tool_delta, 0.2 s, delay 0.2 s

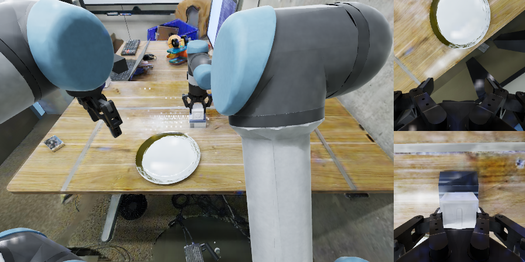R 1 553 656, 0 100 0, 100 0 2, 44. L -227 322 327, 1 100 -2, 78 -2 -63, 85. Camera 628, 0 72 69, 100 1 0

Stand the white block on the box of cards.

R499499503500500500466 L500500500500500500496
